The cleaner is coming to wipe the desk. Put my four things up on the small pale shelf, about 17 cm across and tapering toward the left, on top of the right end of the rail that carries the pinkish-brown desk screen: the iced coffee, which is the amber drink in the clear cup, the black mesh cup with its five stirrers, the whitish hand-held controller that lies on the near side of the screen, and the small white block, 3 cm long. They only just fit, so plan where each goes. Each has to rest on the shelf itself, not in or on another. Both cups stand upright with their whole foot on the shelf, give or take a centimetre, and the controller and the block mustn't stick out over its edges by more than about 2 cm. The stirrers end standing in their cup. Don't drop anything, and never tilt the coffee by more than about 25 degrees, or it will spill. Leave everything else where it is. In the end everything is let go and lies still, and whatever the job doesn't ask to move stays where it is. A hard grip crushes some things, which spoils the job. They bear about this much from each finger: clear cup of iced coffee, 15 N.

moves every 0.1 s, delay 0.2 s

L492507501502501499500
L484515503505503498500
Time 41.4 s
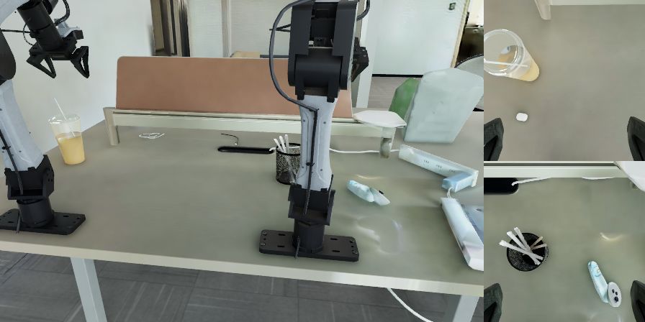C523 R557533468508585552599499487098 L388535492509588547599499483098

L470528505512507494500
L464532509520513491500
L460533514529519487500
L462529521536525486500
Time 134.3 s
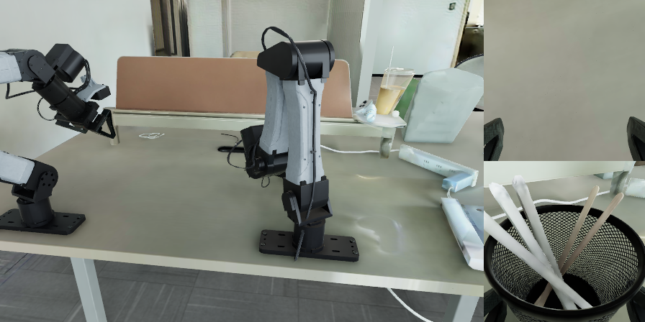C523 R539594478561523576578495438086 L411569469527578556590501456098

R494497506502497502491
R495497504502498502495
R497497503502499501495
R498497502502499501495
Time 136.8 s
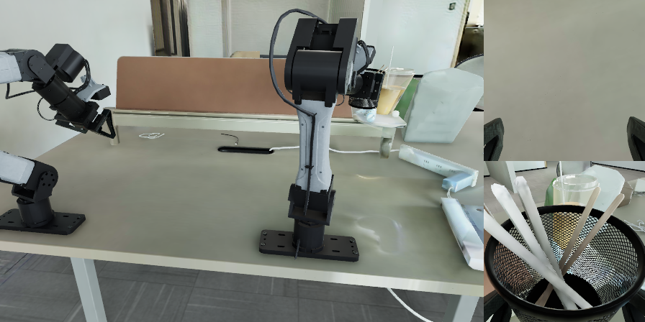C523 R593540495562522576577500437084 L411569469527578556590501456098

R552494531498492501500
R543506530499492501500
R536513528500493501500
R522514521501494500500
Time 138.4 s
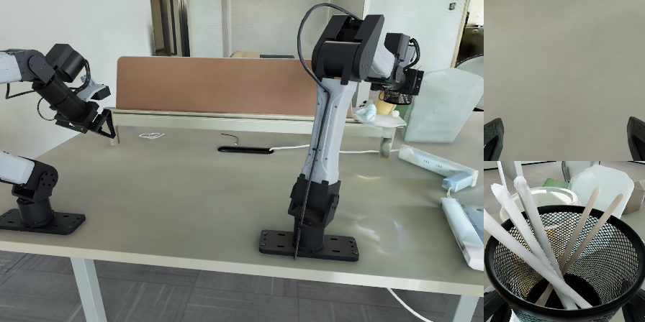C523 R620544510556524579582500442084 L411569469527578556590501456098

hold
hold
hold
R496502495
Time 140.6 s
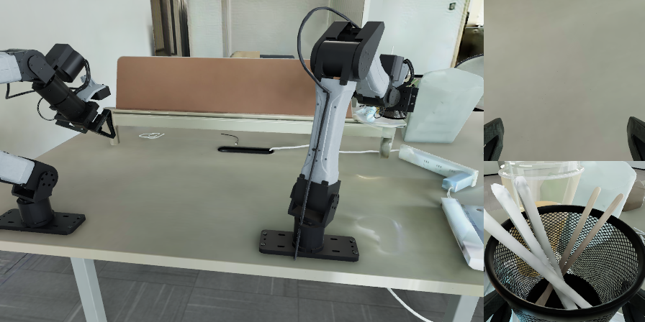C523 R617554506556520580582500443084 L411569469527578556590501456098

R500510498
R500504499
hold
hold
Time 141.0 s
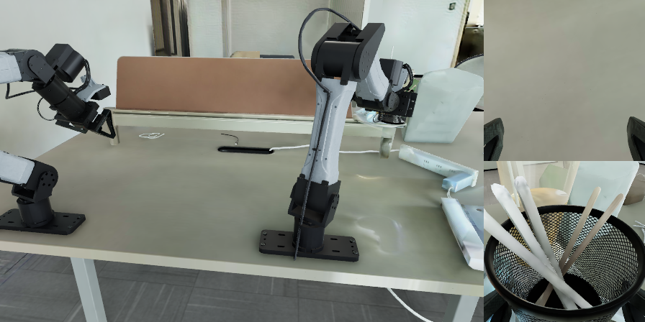C523 R617558505555523580582500443084 L411569469527578556590501456098

hold
R500501499499500500515
R500501499500500500515
R500501499500500501510
hold
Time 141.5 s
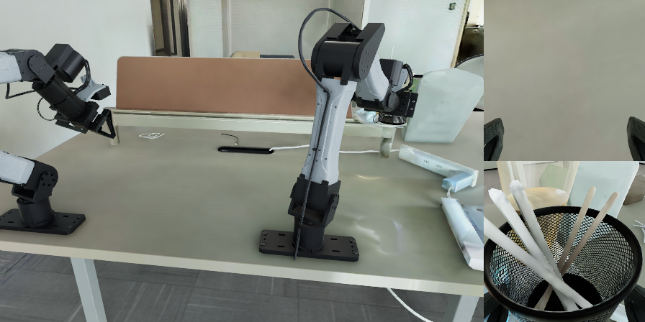C523 R617558505555523580582500443097 L411569469527578556590501456098

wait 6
R493496492
R488491483
R479478471
R475461464
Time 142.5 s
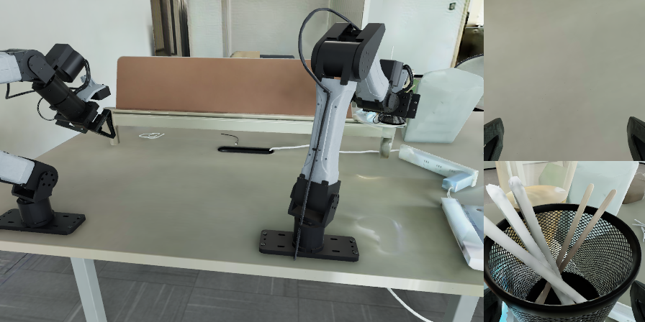C523 R616560503555526579582500443098 L411569469527578556590501456098

R474450465503500498500
R476452468
R481467476
R485481481497499502500
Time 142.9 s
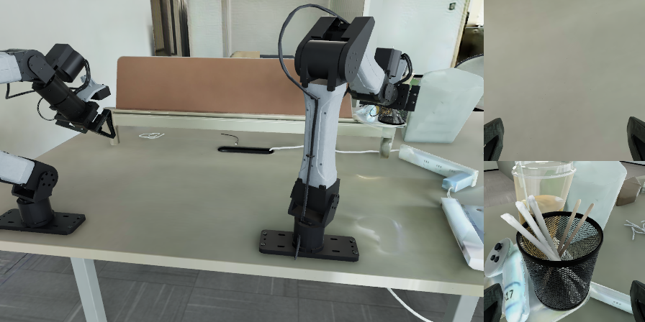C523 R608545492557521580582500442098 L411569469527578556590501456098

R491495489496499503500
R495498495497499502500
R497496499
R498491500
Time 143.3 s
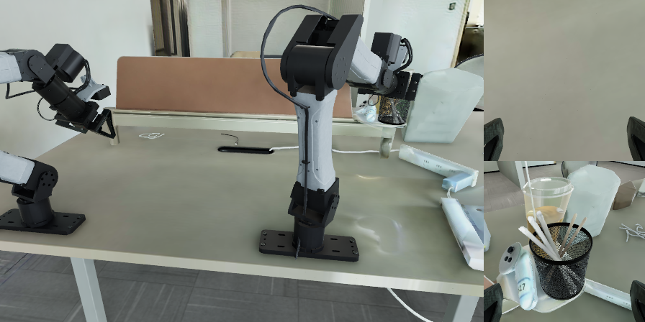C523 R605543488556524579582500442098 L411569469527578556590501456098

R498489500
R498488500
R499487500
R499487501502500498500
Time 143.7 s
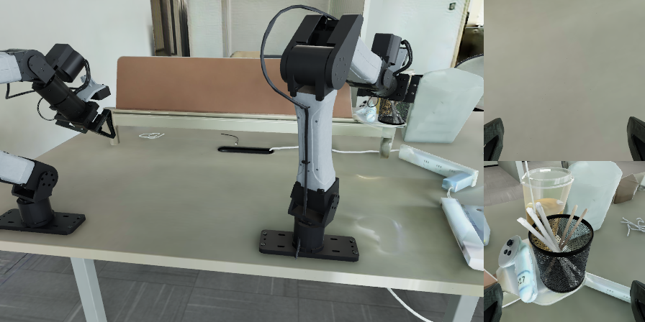C523 R605544488556526579582501442098 L411569469527578556590501456098

R500489501
R500494500
hold
hold
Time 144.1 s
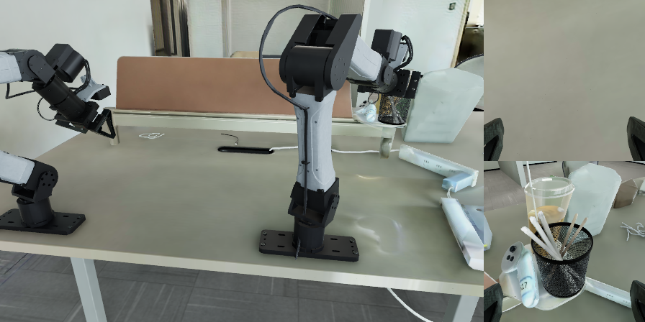C523 R605540488556524580582500442098 L411569469527578556590501456098

hold
hold
hold
hold
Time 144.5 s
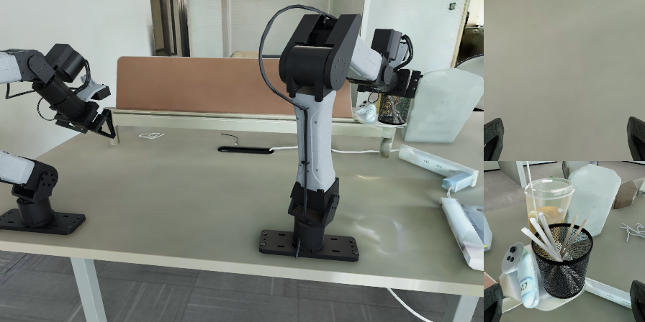C523 R605540488556524579582500442098 L411569469527578556590501456098

hold
hold
hold
hold
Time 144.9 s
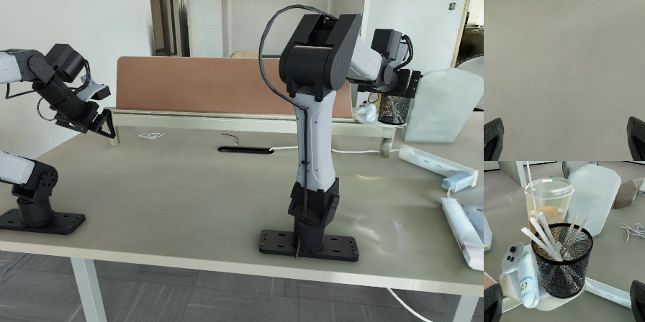C523 R605540488556524579582500442098 L411569469527578556590501456098

hold
hold
hold
hold
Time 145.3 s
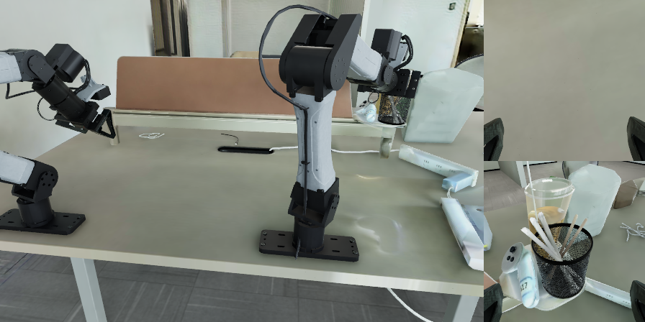C523 R605540488556524579582500442098 L411569469527578556590501456098

done
